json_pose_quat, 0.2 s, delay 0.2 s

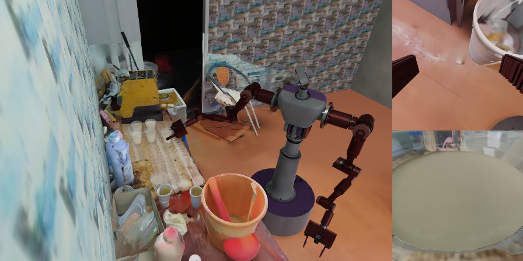R 522 -814 67, 75 -52 -42, -57 -82 -1, 73. L 522 394 -263, 58 -1 -81, -1 -100 1, 92. Base. Head -55 40. Camera 1664 385 1240, -65 -51 -56, -62 78 0
{"right": {"position": [0.522, -0.814, 0.067], "rotation": [0.160, 0.803, -0.255, 0.515], "gripper": 0.073}, "left": {"position": [0.522, 0.394, -0.263], "rotation": [0.006, 0.952, -0.004, 0.307], "gripper": 0.092}, "base": [0.000, 0.000, 0.000], "head": [-0.964, 0.700]}

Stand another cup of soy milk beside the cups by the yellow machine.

{"right": {"position": [0.452, -0.899, 0.066], "rotation": [0.184, 0.789, -0.300, 0.503], "gripper": 0.070}, "left": {"rotation": [0.005, 0.952, -0.004, 0.307]}, "head": [-0.963, 0.699]}
